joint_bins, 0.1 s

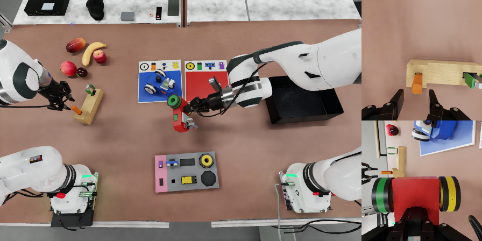R joints 21 16 28 -136 118 141 -65, 299 -1 153, -4 88 -47, 1 -47 -88, 19. L joints 18 -32 -18 -166 -15 134 -65, 321 543 177, -2 -2 -100, 98 -19 -2, 42. Camera -56 18 936, 36 1 -93, 0 -100 -2

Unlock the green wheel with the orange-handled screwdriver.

128 128 128 128 127 127 129 0 128 128 128 128 128 128 128 119
